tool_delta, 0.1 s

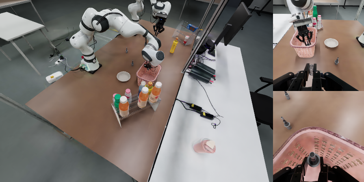R 183 736 851, -7 83 56, 99 2 10, 32. L 254 533 1165, -33 58 -75, -91 0 40, 13. Camera 876, 6 81 59, 100 -7 0

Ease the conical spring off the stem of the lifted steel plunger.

R473501551500502497468 L500500500500500500487
